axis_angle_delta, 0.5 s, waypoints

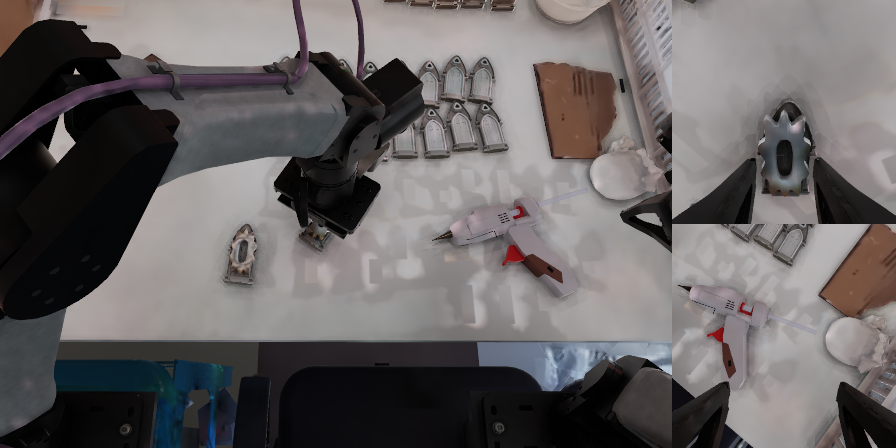R 224 -353 148, 38 31 -87, 62 -78 -1, 69. L 246 -10 26, -1 0 -100, -52 -85 0, 36. Camera -14 9 663, 37 -5 -93, 0 -100 5

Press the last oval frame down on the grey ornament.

right position: -0.1 0.0 0.0; rotation: -0.28 0.88 -0.38 0.2; gripper: 6.9
left position: 0.0 0.0 2.6; rotation: -0.80 0.42 -0.42 0.2; gripper: 4.3
